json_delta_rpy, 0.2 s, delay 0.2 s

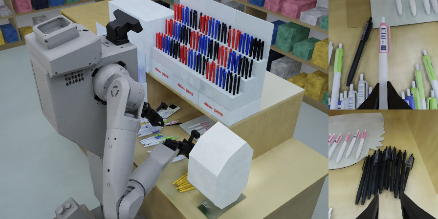R 388 -230 105, 86 -5 -50, -6 -100 0, 27. L 403 109 62, 63 -12 -77, -18 -98 0, 10. Camera -575 -1241 1306, 49 66 -56, 81 -59 0

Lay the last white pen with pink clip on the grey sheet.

{"left": {"position": {"x": 44.5, "y": -9.6, "z": -3.5}, "rotation": {"roll": 0.1, "pitch": -0.1, "yaw": 1.3}, "grip": 0.05}}
